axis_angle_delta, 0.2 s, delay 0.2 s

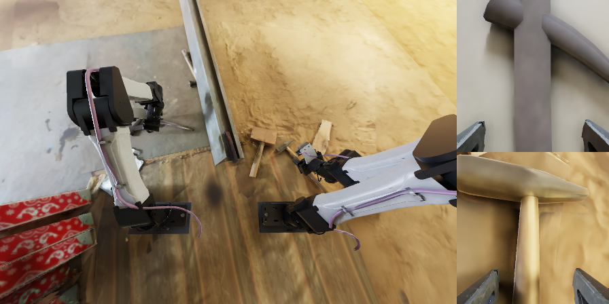R 239 -356 31, 59 22 -78, 56 -80 20, 52. L 418 395 17, -9 57 -82, 99 14 0, 68. Camera 61 -4 655, 31 -2 -95, -1 -100 2

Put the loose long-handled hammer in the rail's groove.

right position: -0.6 -0.1 -1.0; rotation: -0.40 0.90 -0.17 2.8; gripper: 5.3
left position: -0.1 0.4 -0.3; rotation: 0.39 -0.91 0.14 0.4; gripper: 7.0
